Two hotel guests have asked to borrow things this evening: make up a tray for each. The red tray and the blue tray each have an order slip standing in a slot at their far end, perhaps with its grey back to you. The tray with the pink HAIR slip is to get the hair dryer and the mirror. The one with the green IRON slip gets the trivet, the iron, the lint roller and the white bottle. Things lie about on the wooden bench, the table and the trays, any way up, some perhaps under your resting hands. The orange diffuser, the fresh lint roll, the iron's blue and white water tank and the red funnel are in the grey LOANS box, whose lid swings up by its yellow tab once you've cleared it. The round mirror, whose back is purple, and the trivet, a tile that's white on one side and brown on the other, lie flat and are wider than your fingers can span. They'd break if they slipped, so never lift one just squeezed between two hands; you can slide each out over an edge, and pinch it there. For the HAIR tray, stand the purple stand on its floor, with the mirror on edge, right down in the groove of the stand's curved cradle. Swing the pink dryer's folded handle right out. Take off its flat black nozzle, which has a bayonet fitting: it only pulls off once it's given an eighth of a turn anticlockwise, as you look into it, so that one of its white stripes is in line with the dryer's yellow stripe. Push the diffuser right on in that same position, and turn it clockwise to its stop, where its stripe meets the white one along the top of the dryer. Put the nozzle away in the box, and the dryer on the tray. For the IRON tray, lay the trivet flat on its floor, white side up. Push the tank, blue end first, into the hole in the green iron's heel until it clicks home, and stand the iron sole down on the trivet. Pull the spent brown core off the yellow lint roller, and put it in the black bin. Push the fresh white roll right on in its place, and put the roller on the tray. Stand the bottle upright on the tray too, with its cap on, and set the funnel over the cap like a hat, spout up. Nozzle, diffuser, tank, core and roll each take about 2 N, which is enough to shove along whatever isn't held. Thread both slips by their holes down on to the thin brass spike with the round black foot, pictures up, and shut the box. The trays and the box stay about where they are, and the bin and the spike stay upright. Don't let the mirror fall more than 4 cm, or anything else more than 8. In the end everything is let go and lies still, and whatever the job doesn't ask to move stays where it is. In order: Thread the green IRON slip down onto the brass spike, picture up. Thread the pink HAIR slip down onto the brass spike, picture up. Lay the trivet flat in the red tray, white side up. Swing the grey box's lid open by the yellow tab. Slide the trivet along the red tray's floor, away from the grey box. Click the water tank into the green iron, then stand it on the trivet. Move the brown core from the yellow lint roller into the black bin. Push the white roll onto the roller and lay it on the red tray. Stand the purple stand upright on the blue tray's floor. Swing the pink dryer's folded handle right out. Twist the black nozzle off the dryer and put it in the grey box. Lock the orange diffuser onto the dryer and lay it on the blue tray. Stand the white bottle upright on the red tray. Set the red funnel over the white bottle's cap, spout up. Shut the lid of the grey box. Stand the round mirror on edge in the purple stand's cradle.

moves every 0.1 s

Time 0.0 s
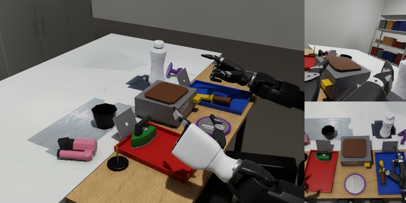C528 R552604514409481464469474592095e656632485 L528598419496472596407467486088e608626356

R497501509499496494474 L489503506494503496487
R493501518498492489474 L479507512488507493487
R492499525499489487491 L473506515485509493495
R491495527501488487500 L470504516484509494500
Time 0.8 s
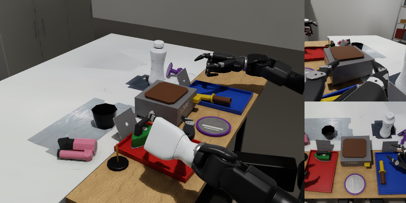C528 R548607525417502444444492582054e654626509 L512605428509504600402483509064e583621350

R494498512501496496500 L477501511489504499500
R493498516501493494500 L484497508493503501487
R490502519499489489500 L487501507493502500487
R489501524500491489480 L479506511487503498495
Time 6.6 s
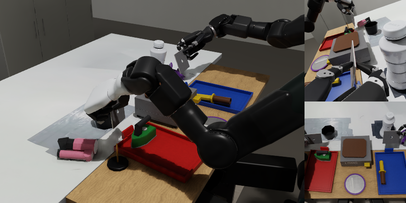C528 R532604546454527415420530553001e625586546 L475608445504580560400498509002e541605395

R501498504 L512497490500491515500
R500495504 L511500490498491515500
R499495502 L509500491497491515500
R499496501 L508502492497492515500e533523516
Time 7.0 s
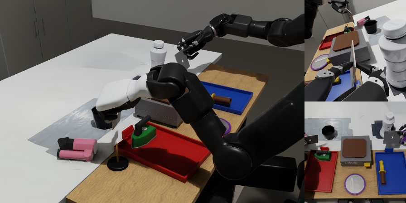C528 R532604547454528416420529553001e625585546 L477606440477580556403475496002e551614398

R500498501 L507504493497492515500e536522518
L508506495497492515500
L508508495496492515500
Re503495504 L508510493496493515500e540518513
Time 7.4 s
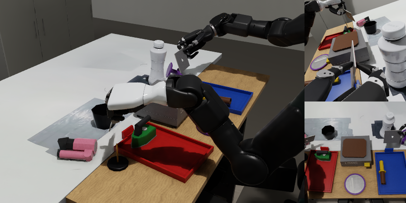C528 R532603547454528416420529553001e625585547 L478605436450573547414450486002e564621402

Re503495504 L508512492496493515500e543517516
R501501502 L509515490497493515500
R500499502 L510517487496493515500
L511521481495494514500e540512500
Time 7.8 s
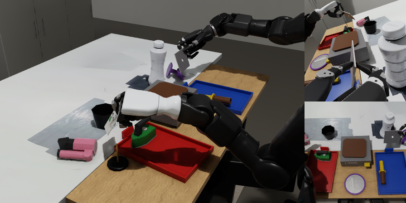C528 R532603547454529416420528553001e626584547 L480607432428558538432429481002e578627405

L512522480495496512500e538510501
L510521483496498507500
L509518485497499504500
L507513487497501504500e515504496
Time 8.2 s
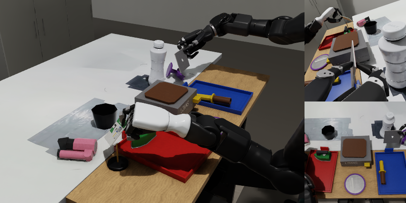C528 R532603547454528416420528553001e626583548 L483612426420550533443420483002e588630403

L505510489498501503500e513503498
L505510491499500501500
Re503495504 L504507493498501502500
Re503495504 L504507493
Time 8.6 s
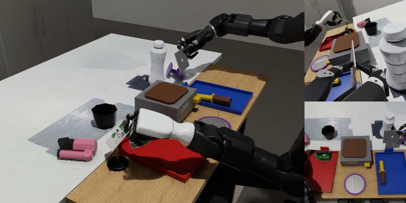C528 R532603546454527415420529553001e626583548 L485614423419548533446417485002e592630402

L503507493499501502500
L503506493499501502500
L502505494
L501503496
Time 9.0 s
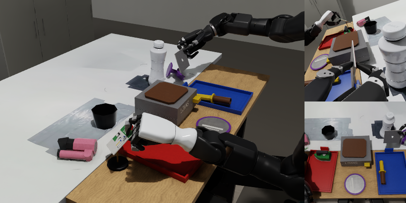C528 R532603547454528416420528553001e626582548 L486616421418546533447416486002e593631400

L500502498
L500501498
L499501498
L499501499e501500503
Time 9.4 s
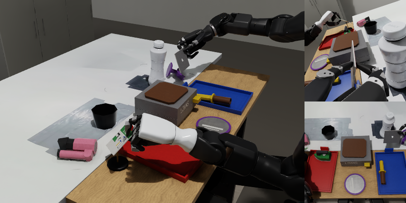C528 R532603547454528416420528553001e627582548 L486616421418546534447416487002e593631400

L500501499e501500504
hold
hold
hold
L498495502496506504500
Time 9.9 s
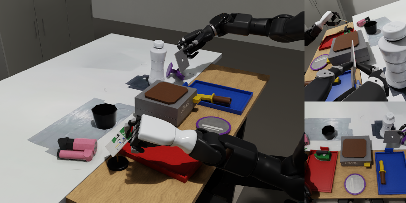C528 R532603547454528416420528553001e627582548 L486616421418546534447416488002e593631398

L497490502492512508500
L496492497489514508500
L496498493487514507500
L496504493489513505500
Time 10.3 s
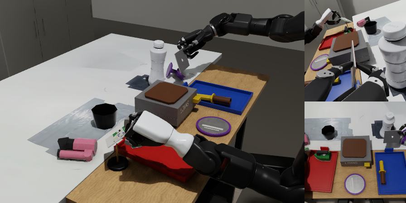C528 R532603547454528416420528553001e627582548 L485614422421543545456411508002e589631388

L496507493492513504500
L496507493493511503500
L496504494495506502500
L498501496e495497485
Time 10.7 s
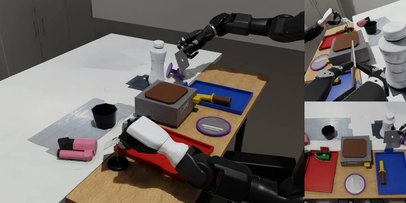C528 R532603547454528416420528553001e627582548 L484616421426544551461410519002e585630378

Le498498491
L500500498
L499499497
L499499497
L499499498
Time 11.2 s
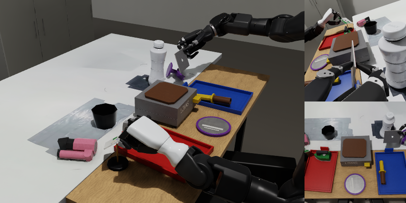C528 R532603547454528416420528553001e627582548 L484616421426544552461410520002e584630377

hold
hold
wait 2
L499503500
L498506500
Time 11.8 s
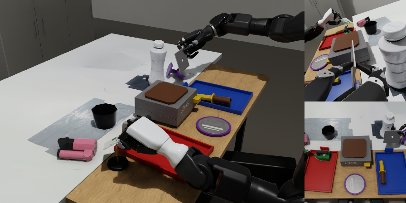C528 R532603547454528416420528553001e627582548 L484616420426543551461410520002e584629376

L497506501
L498506501
L500506501e498498493
L500507501e499499492
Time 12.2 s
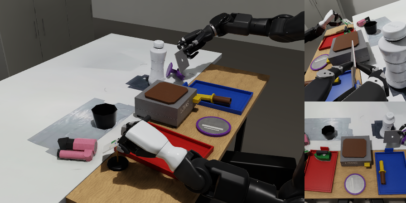C528 R532603547454528416420528553001e627582548 L483619420426543551461410519002e584629376

L500506501
L500507500
L501509501
L501512501
